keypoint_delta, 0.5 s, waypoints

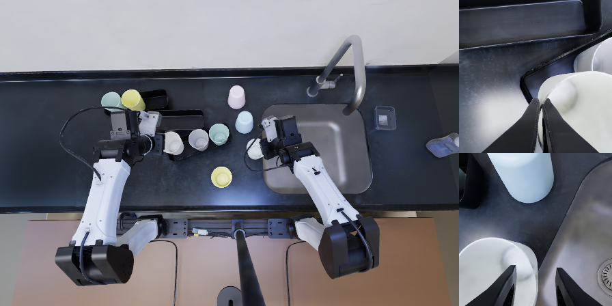R 122 785 221, -27 89 36, 90 11 42, 33. L -248 724 214, 19 91 38, 98 -13 -17, 5. Camera 875, -1 97 23, 100 2 0

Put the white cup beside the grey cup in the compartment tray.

R499509498505501499497501495 L540457604498495512508493512
